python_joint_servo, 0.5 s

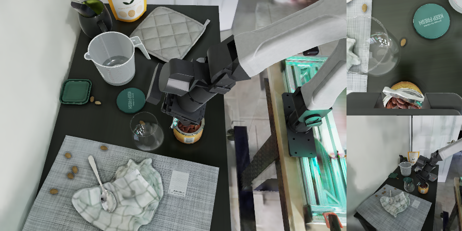R joints 7 91 56 -32 5 13, 314 34 67, 41 -4 -91, -12 -99 -1, 17. Camera 325 349 703, 4 -46 -89, -100 -8 0
arm.servo_j([0.126, 1.581, 0.974, -0.557, 0.094, 0.233])
arm.gripper.move(0.017)

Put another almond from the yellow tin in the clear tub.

arm.servo_j([0.125, 1.575, 0.904, -0.492, 0.096, 0.210])
arm.gripper.move(0.019)
